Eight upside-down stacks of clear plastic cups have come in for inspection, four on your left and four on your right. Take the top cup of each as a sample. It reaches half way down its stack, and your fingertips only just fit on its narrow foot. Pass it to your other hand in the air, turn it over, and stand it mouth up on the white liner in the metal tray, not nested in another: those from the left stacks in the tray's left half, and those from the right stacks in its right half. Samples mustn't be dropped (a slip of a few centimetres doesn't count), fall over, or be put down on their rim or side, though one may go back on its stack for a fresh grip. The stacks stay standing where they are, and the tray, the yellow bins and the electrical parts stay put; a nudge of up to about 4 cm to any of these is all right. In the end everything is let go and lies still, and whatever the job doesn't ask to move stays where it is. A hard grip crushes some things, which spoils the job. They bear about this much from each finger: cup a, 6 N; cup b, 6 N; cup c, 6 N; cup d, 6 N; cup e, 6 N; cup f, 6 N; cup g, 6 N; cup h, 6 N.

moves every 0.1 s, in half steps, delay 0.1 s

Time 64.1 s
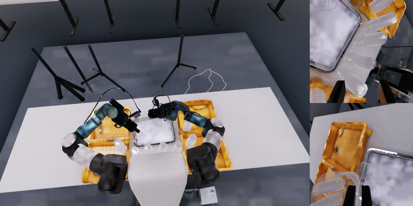C559 R486770387435572525576556533008e584733341 L467760352557580479549447431048e389715316

R499516512510498477500 L510514481521532512500
R499518510510498477500 L510514481521532512500
R501516510510498475500 L510514481521534510500
R499516508510498475500 L510516481521534508500
R499516510510498477500e465498513 L510516481524532506500
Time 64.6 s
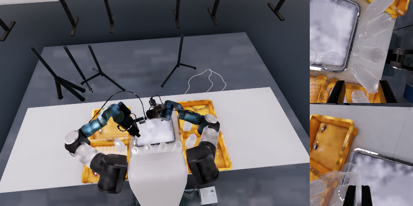C559 R487775389452582531585535539008e577730346 L468764348542589482530468410048e391715320

R499518510510498477500 L510516481524532504500
R501516510510498475500 L510514481524532504500
R499516510508498479500 L510516479522530502500
R499516510505498484500 L510516479522532500500e501518492
R501518510503498490500 L508516479520528500500e499520490
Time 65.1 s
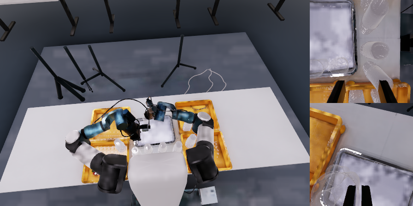C559 R487779392469587537590514542008e568729349 L470768344535593492504490401048e391716320

R499518510 L512516479516522499500
R499518510 L512516481508514499500
R501516510 L510516481502506498500
R504512506 L505510486
R502514504 L505508486
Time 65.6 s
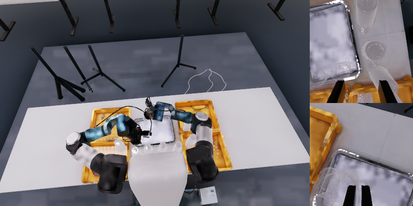C559 R487782394471588538590511543008e566729349 L472772340534594497490500400048e391720318

R500514504 L507510487
R502516504 L507512485
R502514506 L507510485
R502514504 L507508487
R502512504 L507508489
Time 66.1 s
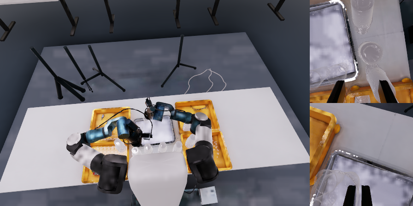C559 R486785396471588538590511543008e565730349 L473774337534594497490500400048e391721317

R502512504 L507508489
R502508502 L505506490
R502508500 L505504490
R502508502 L505504492
R504510502 L507506492
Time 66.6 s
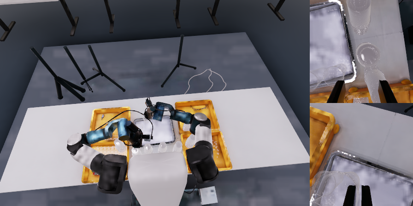C559 R486787397471588538590511543008e565730348 L474775335534594497490500400048e391722317

R502508502 L507506492
R502508502 L505504490
R502508502 L505504492
R502508502 L505504492
R502508500 L505502492
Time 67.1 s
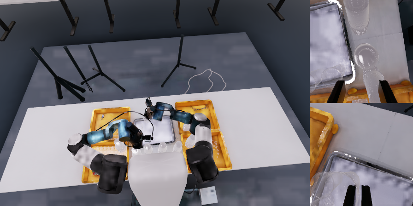C559 R486788397471588538590511543008e564731348 L474777334534594497490500400048e391723317

R502506500 L504502494
R502506500 L504504494
R502508502 L505504492
R502508502 L505504492
R502508500 L505504492
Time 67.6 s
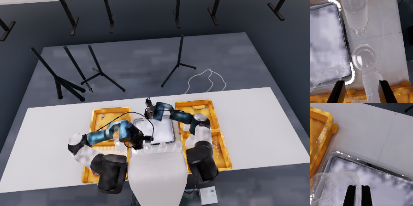C559 R486789398471588538590511543008e564731348 L475777333534594497490500400048e392724316

R502506500 L505504492
R502506500 L504502494
R502506500 L504502494
R502506500 L502502496
R502504500 L502500496
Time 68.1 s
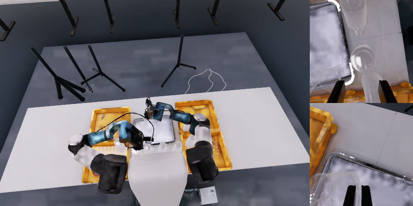C559 R486790398471588538590511543008e564731348 L475778333534594497490500400048e392724316

L502500496
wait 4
R500504500 L506502498
R500508500 L510504499
R500516500 L516506499
R500522500 L520506500
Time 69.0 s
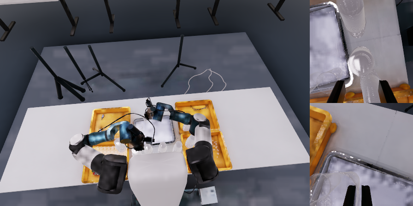C559 R486792398471588538590511543008e563732348 L477779332535594496490500400048e394726317

R500526500 L522506500
R500526500 L522508500
R500524500 L522508500
R500524498 L522508500
R500524498 L522508500
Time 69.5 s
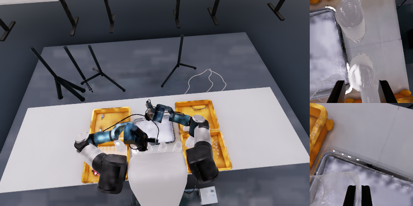C559 R486797398471588538590511543008e562735346 L483780331535594496490500401048e398730320

R500526498 L522508500
R500526500 L522508500
R500526500 L522508500
R500524500 L516510499
R500522498 L508512501
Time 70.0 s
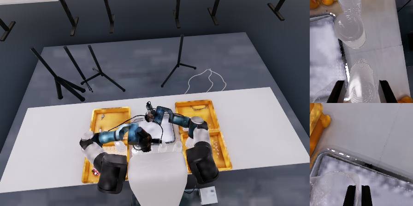C559 R486804398471588538590511543008e561737345 L488782330535594496490500401048e403734323

R500516498 L502510502
R502514500 L500512502
R500514502 L498514502
R500516500 L496514500
R500510498 L496508502
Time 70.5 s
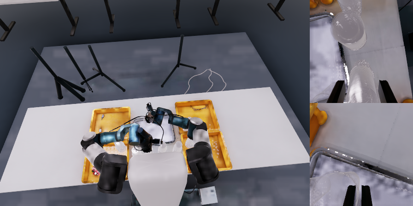C559 R487808398471588538590511543008e560739344 L489785330535594496490500401048e404735323

R500508498 L496506502
R500508500 L496506504
R500506500 L496506504
L496504504
R500502500500500500513 L496502502502500502496
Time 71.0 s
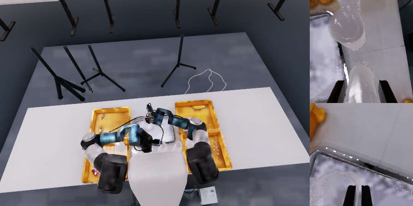C559 R486810398471588538590511543008e560739344 L489786330535594496490500401048e404736322

R500502500500500500513
R500500500500500500508
hold
hold
hold
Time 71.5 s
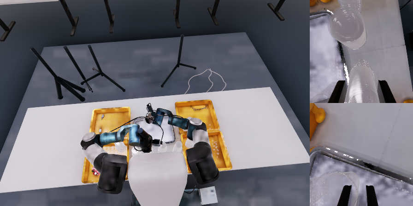C559 R487810398471588538590511543020e560739344 L489787330534594497490500401045e404736323

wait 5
R500488500 L500490500
R500478500 L500478500
R500470502 L502472502
R500470504 L502472502
R500480504 L502482500
R502492504 L502494500
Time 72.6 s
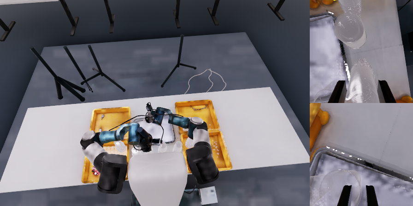C559 R486805398471588538590511543020e561738344 L489781331534594497490501401045e404734324

Re500508496
Re500508496
hold
hold
hold
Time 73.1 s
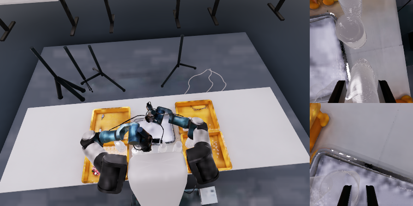C559 R487805398472588538590511543020e561738344 L489781330534594497490501401045e404733325

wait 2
R498482500 L500482500
R498466500 L500466500
R502432504 L500434504
R504408504 L500410504
R500410506 L502414506
R500426506 L500430504
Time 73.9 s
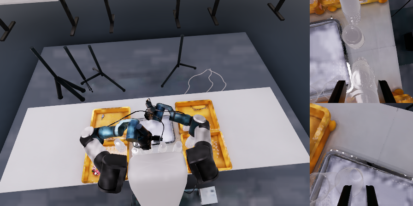C559 R486791398471588538590511543020e564734347 L489767330534594496490499401045e405727329

R504456502500502506500 L495460508494492500500
R504478502497502512500 L495484512490484499500
R506494496493502517500 L491498515482476501500
R506494496492502521500 L491500517476472500500e485486493
R508494497490502521500 L488502521476468498500e481486488
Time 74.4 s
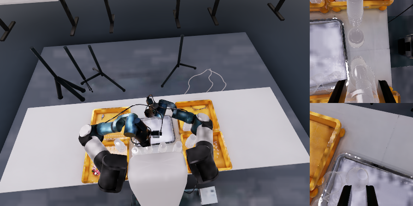C559 R486782397463586535588521542020e568731347 L488759332535593491502489401045e405723331

R506494494490502521500e528522480 L488502521476468498500
R506492496490504521500e528524478 L489500517476468496500
R506494494490504523500 L488500519476468494500
R506492496492502523500 L488500519476468494500
R508494495490502521500 L488500519477468492500
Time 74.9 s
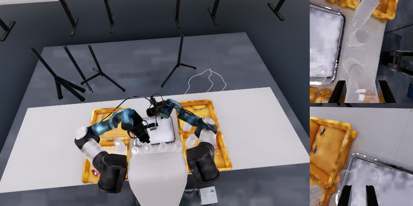C559 R486779395444578528581545538020e576736342 L485759337543588481531465412045e399722326

R508492497490504521500 L488500519477468490500
R508492497490504523500 L488502519477468490500
R508494495490502523500 L488502519479468488500
R508496497490502521500 L488502521481468486500
R508496499490504521500 L488502521481468486500
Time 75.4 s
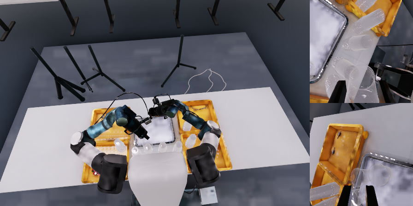C559 R487777393430568523571562533020e581739338 L483759341557579478547447430045e395724320

R508494497490504521500 L488500519479468484500
R510494497490504521500 L488500519481468484500
R510494499490504521500 L486502519483466485500
R508496497490504521500 L488502519483468483500e484520455
R506496496490504523500 L486502519483468481500e486522453
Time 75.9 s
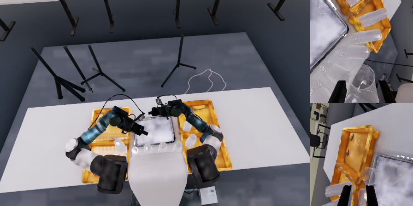C559 R488774392418554519558578526020e584743333 L480759346573567485555430455045e389726310

R506496496490502523500 L490500519486468479500
R506494496490502523500 L488502519488468479500
R504494496488504523500 L486502519488468479500
R504496494488504521500 L486502519490468479500
R506494494490502521500 L488500519492468477500
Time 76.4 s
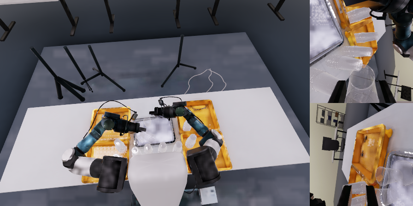C559 R488772391409537517540590518020e584749327 L478758351587550501549415480045e386731298

R506494494490502523500 L491500517492470475500
R506492494488504523500 L488498519492470475500
R509490491488504523500 L486494521494468475500
R513478483490502523500 L484484527498468476500
R516472477490502521500 L481478533498470476500
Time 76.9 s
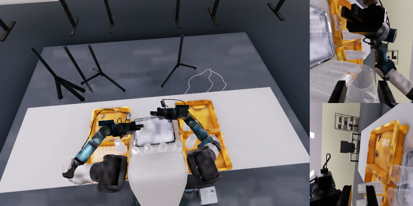C559 R490768388403519516520598509020e582754321 L475757357592530525532405497045e387737285

R516464473492502521500 L479472536500470476500
R516460471490502523500 L477470538500468476500
R518460469490502523500 L477468536502468476500
R518460469490502523500 L477468536504470476500e533538466
R516468475490502519500 L479474532504474478500e534538473
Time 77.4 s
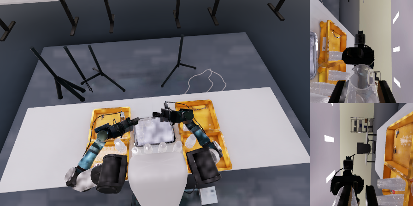C559 R494757380401497517497600500020e583758312 L469748368585508553508400502045e392744275

R514474479493502515500 L484478527505478482500
R509484489497502510500e494510479 L491488515503488490500
R504494494e493508489 L496494506500494496500
L498498502
hold
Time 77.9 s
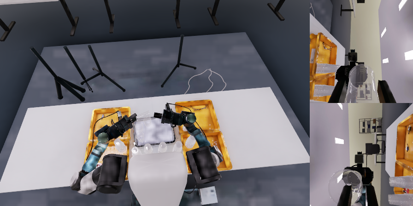C559 R496753377402491518490599497020e583760307 L466745372579500562500400500045e396749272

hold
hold
R496498500 L506498500
R492494497 L510494503
R481486492 L520486506
R473480488 L527480508
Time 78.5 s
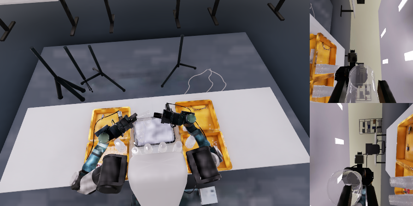C559 R494752377402491518490599497020e583760307 L468744373578500562499400501045e395748273

R477482490 L524482506
R485488493 L516488503
R492494497 L508494501
R496498498 L504498498
R498500500500498500488
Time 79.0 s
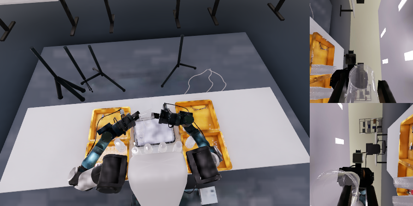C559 R491749376402490518490599497020e583760307 L472741374578500562500400501045e393746277

R498500500500498500488
R498500500500500500494
hold
hold
hold
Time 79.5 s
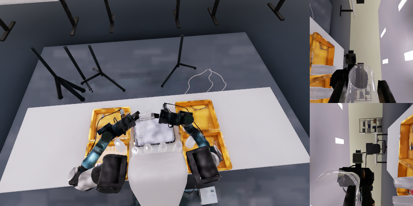C559 R491749376402490518490599497008e583760307 L472741374578500562500400500045e393746277

hold
hold
hold
hold
hold
hold
L500500500500502500504
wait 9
R506500502
R510500503
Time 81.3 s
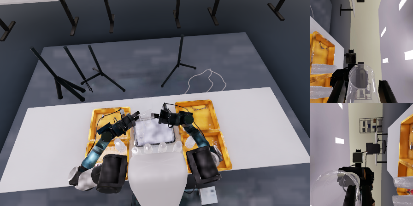C559 R491749375402490517490599497008e583760307 L472741373579500561500400501048e393746277

R520502506
R526502506
R527502508
R525502508
R525502508
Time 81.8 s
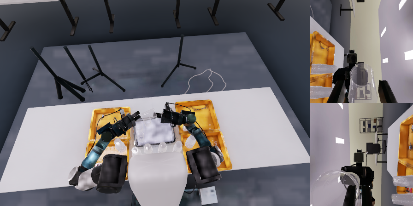C559 R495749376402490517489599497008e585760307 L472741373579500561500400501048e393746277

R526502506
R524502506
R522502506500500498500
R512508505503500490500
R504514502505500482500
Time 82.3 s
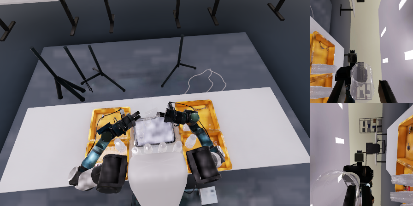C559 R501750378402493518492600498008e588758308 L472741373579500561500400501048e393746277

R494518498510498477500
R490520497512496473500
R490522497512496471500
R490522499512498471500
R490522497512498471500
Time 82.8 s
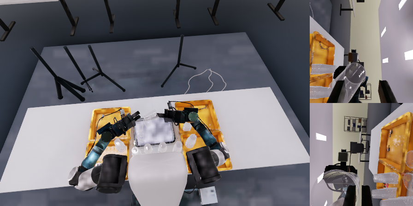C559 R499756378403515517517598507008e593753312 L472741373579500561500400501048e393746277

R490522497512496471500
R490522497512496469500
R490520497512496469500
R490520497512496471500e502482526
R490522499512496471500e496486524
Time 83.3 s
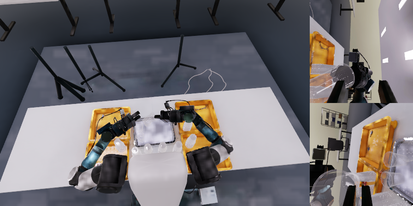C559 R498762378409538517540590516008e597746318 L472741373579500561500400501048e393746277

R488522497512496471500
R490520497514496471500
R490520497514496471500
R490520497512498471500
R490520497512498471500
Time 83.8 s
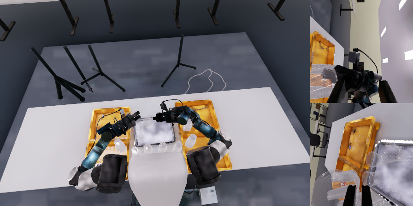C559 R495769377423560522564572527008e594743325 L472741373579500561500400501048e393746277

R490520497512496471500
R488520497512496471500
R486520499512496471500
R486520497512496471500
R488520497512496473500
